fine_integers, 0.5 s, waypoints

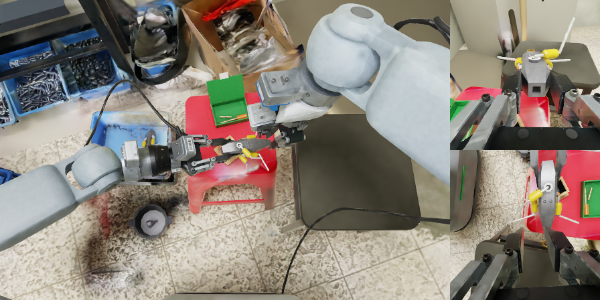R 381 -83 640, -6 21 -98, 97 23 -2, 25. L 392 -8 567, 22 -95 -21, -98 -22 -3, 29. Camera 154 3 1285, 31 1 -95, 0 -100 -1
38128,-8266,64048,-18427,-23132,-1823,2483,39174,-770,56656,15319,-12619,12657,2898

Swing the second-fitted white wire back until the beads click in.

37391,-7937,64149,-18416,-23171,-1889,2614,39064,-897,56663,15470,-12271,12458,0
